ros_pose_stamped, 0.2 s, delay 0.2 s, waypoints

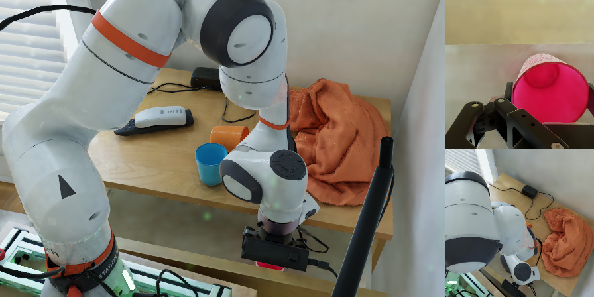R 244 -304 -113, 1 2 -100, -6 100 2, 77. Camera -369 -380 876, 67 22 -71, 30 -95 0
pose: {position: {x: 0.2435, y: -0.3038, z: -0.1132}, orientation: {x: -0.028, y: 1.000, z: 0.010, w: 0.005}}
gripper: {position: 0.0767}

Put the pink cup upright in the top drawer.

pose: {position: {x: 0.2384, y: -0.3120, z: -0.1424}, orientation: {x: -0.037, y: 0.999, z: -0.002, w: 0.001}}
gripper: {position: 0.0602}
